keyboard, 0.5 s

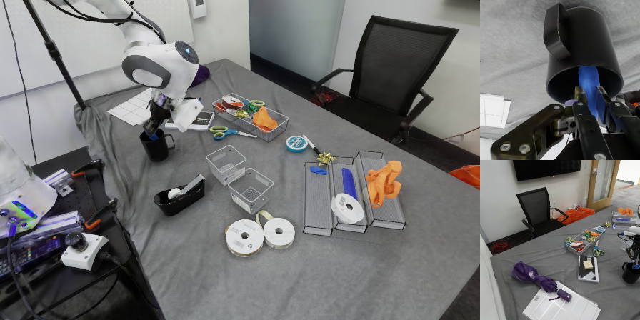R -332 501 709, -54 82 18, -31 0 -95, 16. Camera 624, -4 68 74, 100 5 0

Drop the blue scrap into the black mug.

> x16
